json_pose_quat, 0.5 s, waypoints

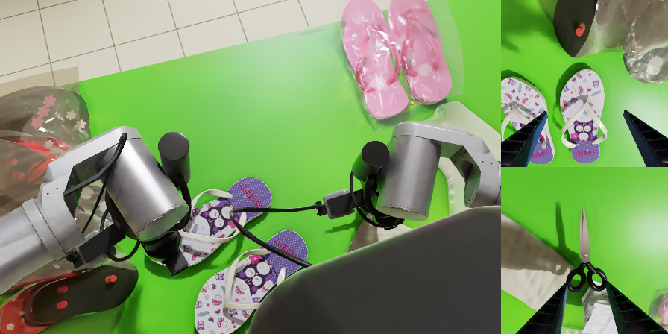R 256 -251 47, 5 -3 -100, 100 -8 5, 53. L 313 143 129, -4 16 -99, 98 20 -1, 101. Camera 143 38 926, 27 -10 -96, -34 -94 0
{"right": {"position": [0.256, -0.251, 0.047], "rotation": [0.030, 0.733, 0.679, 0.008], "gripper": 0.053}, "left": {"position": [0.313, 0.143, 0.129], "rotation": [0.066, -0.632, -0.771, -0.050], "gripper": 0.101}}

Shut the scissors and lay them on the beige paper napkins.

{"right": {"position": [0.166, -0.252, 0.030], "rotation": [-0.003, 0.584, 0.812, 0.000], "gripper": 0.013}, "left": {"rotation": [0.066, -0.632, -0.771, -0.051], "gripper": 0.103}}
